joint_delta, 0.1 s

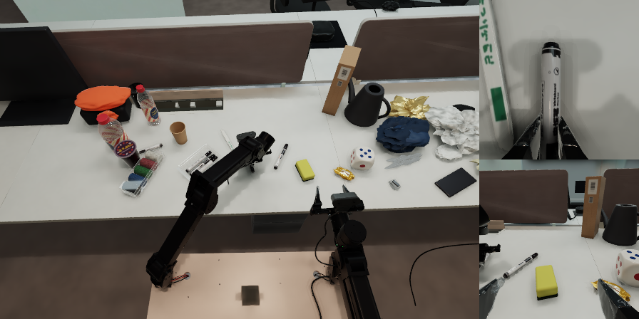R joints 3 0 -1 3 -1 0, 245 -285 161, 100 6 0, 6 -100 0, 88. L joints -40 148 134 -58 -24 -49, 477 -14 14, 47 12 -87, 23 -97 -1, 16. Camera -145 14 969, 54 1 -84, -1 -100 -2

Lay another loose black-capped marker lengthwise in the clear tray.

L508446467492505529484
